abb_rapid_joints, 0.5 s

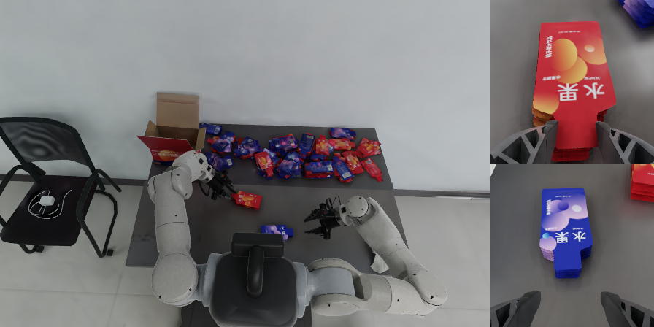R joints -94 -16 76 -105 24 2 67, 301 -231 88, -1 68 -73, 100 1 0, 48. L joints 175 75 -106 -52 -92 -36 -59, 462 94 43, -21 -65 -73, -95 30 1, 27. Camera -161 28 1243, 56 1 -83, 3 -100 1
T_ROB_R: MoveAbsJ [-94.2,-15.9,76.4,-104.6,24.4,2.3,67.2], vmax, fine, tool0;
T_ROB_R: g_MoveTo 47.6;
T_ROB_L: MoveAbsJ [175.0,74.9,-106.4,-51.8,-91.7,-36.2,-58.7], vmax, fine, tool0;
T_ROB_L: g_MoveTo 27.1;

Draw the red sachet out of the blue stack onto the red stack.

T_ROB_R: g_MoveTo 48.7;
T_ROB_L: MoveAbsJ [176.3,75.3,-106.8,-49.7,-91.9,-36.6,-59.3], vmax, fine, tool0;
T_ROB_L: g_MoveTo 16.8;
